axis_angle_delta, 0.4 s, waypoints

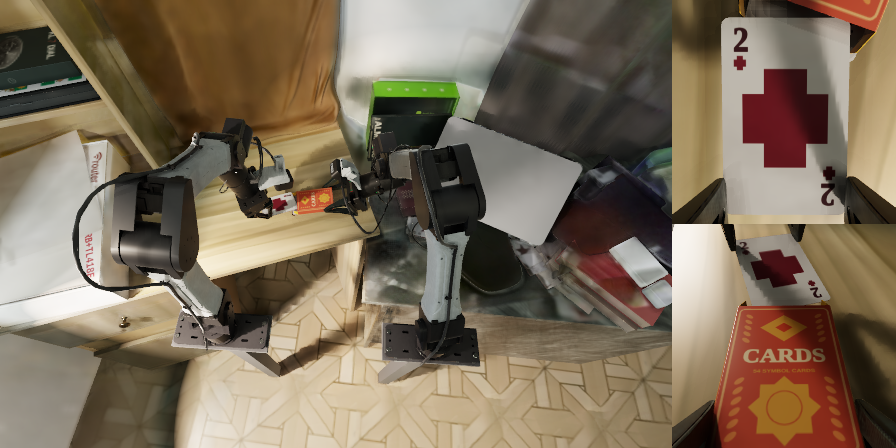R 332 18 45, -16 89 -42, 99 16 -3, 62. L 293 173 59, 7 -25 -97, -89 -46 6, 55. Camera -153 -23 848, 46 2 -89, 6 -100 1

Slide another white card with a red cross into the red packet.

right position: -0.1 0.0 0.2; rotation: 0.98 -0.15 0.14 1.0; gripper: 4.0
left position: -1.1 -0.3 -0.7; rotation: 0.61 0.78 -0.13 1.6; gripper: 5.2
